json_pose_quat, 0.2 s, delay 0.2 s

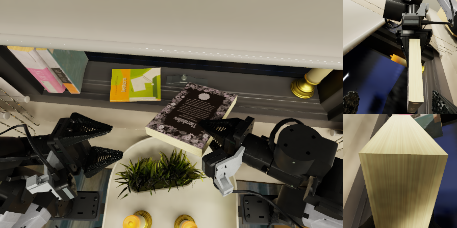R 149 -70 267, 52 79 -31, 42 7 90, 24. L 100 114 304, 7 -99 13, -41 -15 -90, 73. Camera -22 -2 708, 42 1 -91, 2 -100 0
{"right": {"position": [0.149, -0.070, 0.267], "rotation": [0.078, 0.353, 0.728, 0.582], "gripper": 0.024}, "left": {"position": [0.100, 0.114, 0.304], "rotation": [0.132, 0.165, -0.639, 0.740], "gripper": 0.073}}

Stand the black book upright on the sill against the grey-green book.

{"right": {"position": [0.085, -0.038, 0.333], "rotation": [-0.096, 0.197, 0.750, 0.625], "gripper": 0.006}, "left": {"rotation": [0.132, 0.164, -0.639, 0.740]}}
